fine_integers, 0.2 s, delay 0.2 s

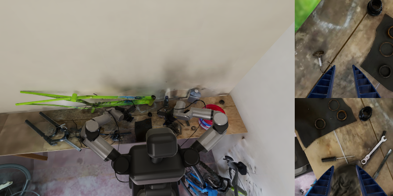R 329 -131 127, 11 28 -95, 93 -36 0, 45. L 436 170 56, 27 -37 -89, -80 -59 0, 34. Camera -99 45 1293, 51 -3 -86, -9 -100 -2
32914,-13090,12738,-24301,-16603,-3791,4510,43634,17041,5591,25550,-12874,6139,3428

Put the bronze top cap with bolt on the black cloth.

32916,-13090,12737,-24300,-16608,-3790,4540,48070,21648,5945,26120,-12313,6014,2644
